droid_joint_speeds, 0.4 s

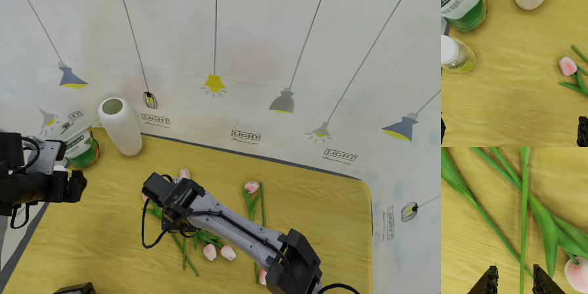R joints 60 126 114 -71 -2 54, 220 90 101, 2 12 -99, 11 -99 -11, 28. L joints 15 69 82 -76 7 12, 257 359 270, 46 0 -89, 1 -100 1, 94. Camera 25 -14 895, 50 1 -87, 7 -100 2

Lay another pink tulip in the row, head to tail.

[0.01, 0.00, 0.01, -0.01, 0.02, 0.00, 0.70, 0.00, 0.00, 0.00, 0.00, 0.00, 0.00, 0.00]
